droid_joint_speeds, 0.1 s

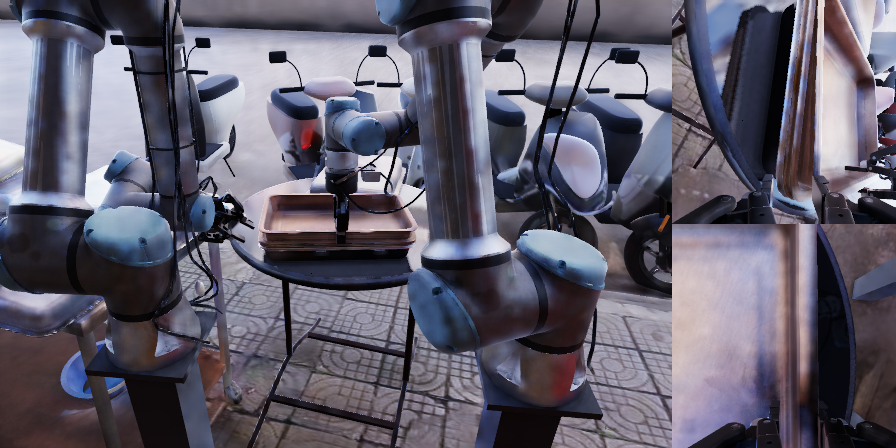R joints 115 -67 114 -131 -87 -75, 400 32 88, -12 0 -99, -98 -16 12, 30. L joints 93 -58 150 -202 -139 152, 373 258 103, 26 -75 -61, 23 -56 79, 37. Camera -578 -60 661, 87 9 -48, 11 -99 0

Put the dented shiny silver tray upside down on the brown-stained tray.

[0.03, -0.15, 0.21, -0.35, -0.06, -0.01, 1.00, -0.06, 0.09, -0.01, -0.14, 0.02, -0.09, 0.58]
